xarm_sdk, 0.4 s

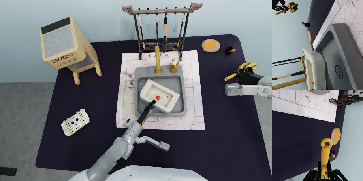R 487 -344 173, 64 24 -73, 72 13 68, 10. L 348 40 116, 83 -45 -33, -29 16 -94, 23. Camera 156 -4 860, 33 17 -93, 7 -99 -16
right.set_servo_cartesian([487.4, -343.7, 173.3, 137.2, -5.4, 104.8])
right.set_gripper_position(122)
left.set_servo_cartesian([348.0, 39.9, 116.1, -109.5, 0.3, -118.4])
left.set_gripper_position(275)

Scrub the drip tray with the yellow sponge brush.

right.set_servo_cartesian([469.7, -309.2, 192.2, 142.4, -22.2, 93.3])
right.set_gripper_position(0)
left.set_servo_cartesian([333.3, 40.3, 115.0, -110.5, 0.2, -118.5])
left.set_gripper_position(0)
